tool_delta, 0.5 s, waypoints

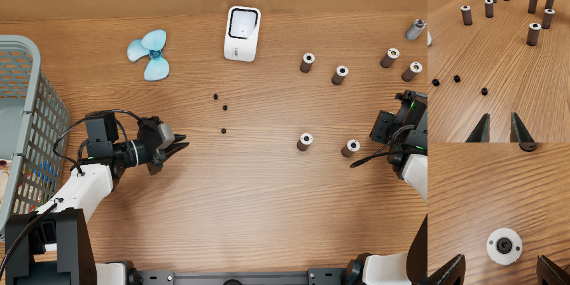R 403 831 343, 21 73 65, 95 1 -31, 52. L -99 777 277, 86 37 35, 38 -2 -92, 13. Camera 902, -3 94 33, 100 4 0

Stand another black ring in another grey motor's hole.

R541433456512508487501 L500500500500500500499
